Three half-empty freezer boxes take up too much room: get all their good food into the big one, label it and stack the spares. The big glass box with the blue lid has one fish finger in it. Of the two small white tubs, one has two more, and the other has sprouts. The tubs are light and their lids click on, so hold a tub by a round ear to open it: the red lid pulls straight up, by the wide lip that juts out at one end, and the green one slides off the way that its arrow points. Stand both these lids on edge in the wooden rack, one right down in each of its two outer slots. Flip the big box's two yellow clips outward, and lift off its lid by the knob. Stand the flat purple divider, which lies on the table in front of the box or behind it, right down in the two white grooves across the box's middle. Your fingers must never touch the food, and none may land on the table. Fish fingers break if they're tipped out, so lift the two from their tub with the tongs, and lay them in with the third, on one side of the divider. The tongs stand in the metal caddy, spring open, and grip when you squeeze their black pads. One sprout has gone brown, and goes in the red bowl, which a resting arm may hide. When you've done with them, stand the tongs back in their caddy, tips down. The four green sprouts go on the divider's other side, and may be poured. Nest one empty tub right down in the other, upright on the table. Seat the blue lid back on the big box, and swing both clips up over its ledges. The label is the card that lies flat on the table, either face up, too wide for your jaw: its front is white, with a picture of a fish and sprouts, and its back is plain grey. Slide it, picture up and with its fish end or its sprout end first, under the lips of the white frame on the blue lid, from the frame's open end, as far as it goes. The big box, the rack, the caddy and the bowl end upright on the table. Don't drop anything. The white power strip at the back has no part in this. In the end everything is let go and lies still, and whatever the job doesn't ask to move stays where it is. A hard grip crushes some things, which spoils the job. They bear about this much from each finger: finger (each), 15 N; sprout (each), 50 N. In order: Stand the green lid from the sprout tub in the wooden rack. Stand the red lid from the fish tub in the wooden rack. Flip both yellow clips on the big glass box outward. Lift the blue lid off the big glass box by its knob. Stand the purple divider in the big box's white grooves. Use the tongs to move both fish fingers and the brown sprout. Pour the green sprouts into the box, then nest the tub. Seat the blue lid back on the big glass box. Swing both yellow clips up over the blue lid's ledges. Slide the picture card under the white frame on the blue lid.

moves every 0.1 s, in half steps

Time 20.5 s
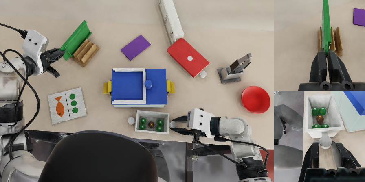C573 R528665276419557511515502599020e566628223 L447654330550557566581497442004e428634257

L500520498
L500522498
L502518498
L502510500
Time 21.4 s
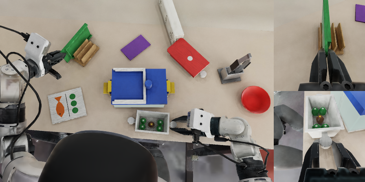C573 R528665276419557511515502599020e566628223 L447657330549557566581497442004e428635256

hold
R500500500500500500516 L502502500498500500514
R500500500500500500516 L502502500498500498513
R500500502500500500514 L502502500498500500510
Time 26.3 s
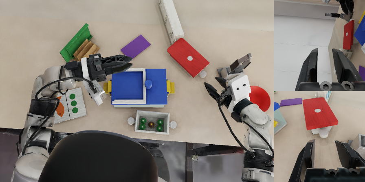C573 R560659308454547576586501551035e565630228 L501627309598503520499600491023e440640261

L517508491508508501500
L517508493510510500500
L513506495508508501500
L508504497504504499500
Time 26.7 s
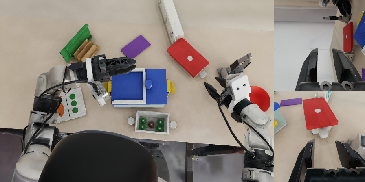C573 R560659308454547576586501551035e565630228 L504628309599503516497600497023e442640263

L504500497
L502496498
L501496496
L501496496
L501496496
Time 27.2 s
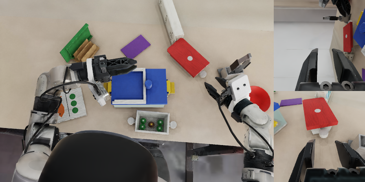C573 R560659308454547576586501551035e565630228 L504628308599503516498600497023e442640263

L502496498
hold
hold
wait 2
R492508514
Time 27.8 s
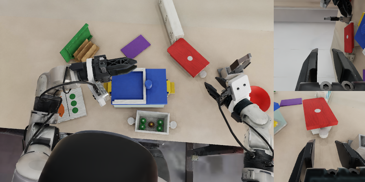C573 R560659309454546576586501551035e565630228 L504628308599502516499600497023e442640263

R486514523
R482522526
R485526519
R487522517
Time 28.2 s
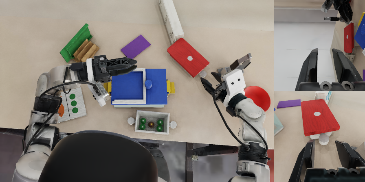C573 R557661313455546577586500551035e563632232 L504628308599502516499600497023e442640263

R488518514
R490516510498498498500
R490514510
R490514510
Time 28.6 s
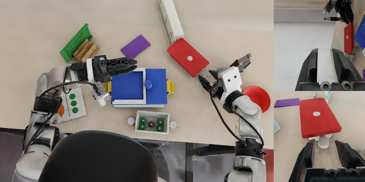C573 R556662315455546576586499551035e562632235 L504628308599502516499600497023e442640263

R488514510
R489512508
R491510504
R494508501
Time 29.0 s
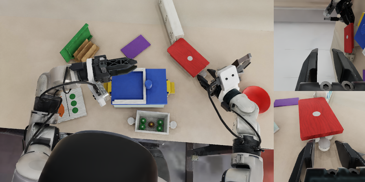C573 R555663317455546576586499551035e562633236 L504628308599502516499600497023e442640263

R494506501498498500464
R494506501498498500464
R492504499498498500478
R494504499498498500480
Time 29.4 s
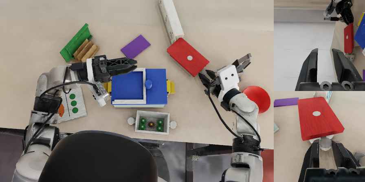C573 R555663317455546576586499551021e562633236 L504628308599502516499600497023e442640263

R496504499498500500480
R498504498498500500480
R498504498
R498504498
R500504498
R500504498
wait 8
R504498491
R509492484
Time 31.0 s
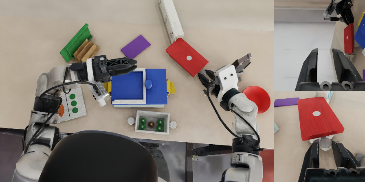C573 R555663317455547576585499552021e562632236 L504628308599502516499600497023e442640263

R509462484
R509434492
R494408491504492501490
R476388490511482502490
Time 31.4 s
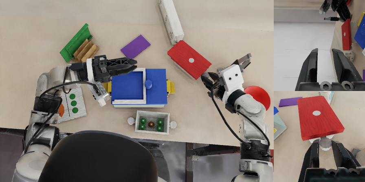C573 R555657313453551572584501554021e565629232 L504628308599502516499600497023e442640263

R458390479511468502490
R446398471511460504490
R443406466511458504490
R443406466511458504490
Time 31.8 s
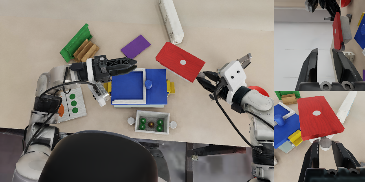C573 R546644307438550560570502571021e569623231 L504628308599502516499600497023e442640263

R452416470509464502490
R457424475509468502490
R475444488511482502490
R489460498513492502490
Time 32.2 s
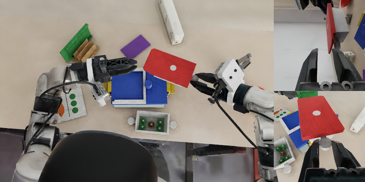C573 R540637302428550549558504581021e571619231 L504628308599502516499600497023e442640263

R499470506513498502490
R501472508510498500490
R501472508510498500490
R501474508510500500490
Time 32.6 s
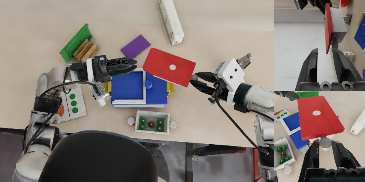C573 R539635302428549549557502582021e571618231 L504628308599502516499600497023e442640263

R503480506508500501490
R503486504506500501490
R500494502
R500496502
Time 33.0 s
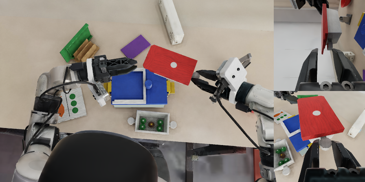C573 R539633303428547551557500582021e571618231 L504628308599502516499600497023e443640263

hold
hold
L514500499502498500500
L527500501502496502500
L529498503
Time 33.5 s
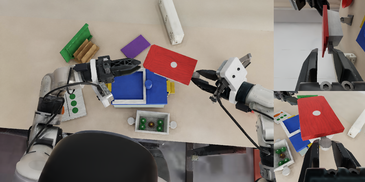C573 R540633303428547551557500582021e571618231 L507628308599501516499600498023e444641263

L523500504503496504500
L521500502
L521500502
L514500501
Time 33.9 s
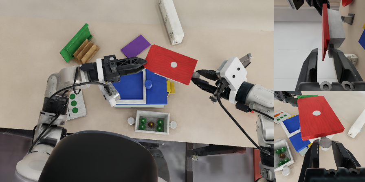C573 R540633303428547551557500582021e571618231 L510628308598502517498600498023e447642263

L514500501
L514500501
L517498503
L511500502
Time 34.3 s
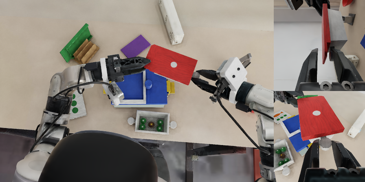C573 R540633303428547551557500582021e571618231 L512628309598502517498600499023e448642263

L506500501
L502502500500498500476
L502500500500498500476
L502500500500500500489
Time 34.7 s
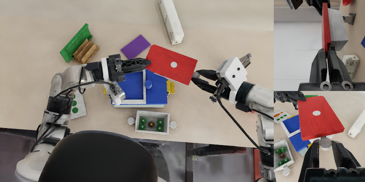C573 R540633303428547551557500582021e571618231 L513628309598502518498600498004e449642263

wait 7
L500490500
L500480500
L500462498
L501450496
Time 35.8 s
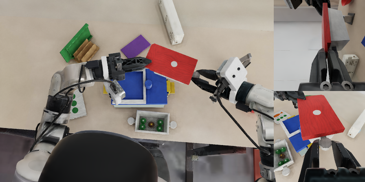C573 R540633303428547551557500582021e571618231 L513626309598505518495600498004e448641264

L501456496
L500474498
L498494500
L498494500
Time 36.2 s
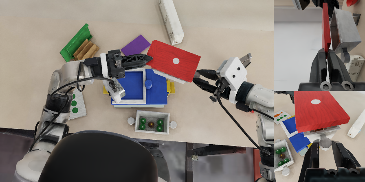C573 R540633303428547551557500582021e571618231 L513622309598503518497600498004e448640265

L500494500
L498494500
hold
hold
